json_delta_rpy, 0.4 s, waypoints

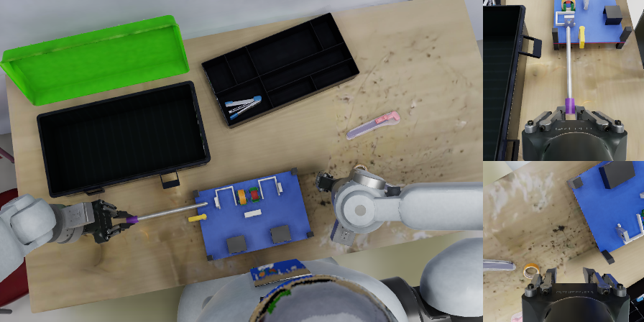R 265 -197 81, 34 -3 -94, 44 89 13, 44. L 274 270 46, 0 -50 -86, -100 0 0, 16. Camera 95 49 1343, 20 -4 -98, -21 -98 0

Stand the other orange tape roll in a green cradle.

{"right": {"position": {"x": -18.1, "y": -79.9, "z": -22.5}, "rotation": {"roll": -13.4, "pitch": -10.6, "yaw": 24.2}}, "left": {"position": {"x": -0.1, "y": 0.1, "z": -0.1}, "rotation": {"roll": 0.0, "pitch": 0.0, "yaw": 0.1}, "grip": 0.00}}
